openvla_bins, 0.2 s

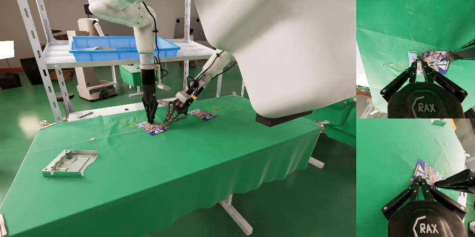R -63 35 828, -64 77 0, -76 -63 18, 0. L -133 10 881, 0 91 41, 65 31 -70, 12. Camera 381, 0 -92 -40

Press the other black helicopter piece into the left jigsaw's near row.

128 128 128 128 128 128 0 128 128 128 128 128 128 24
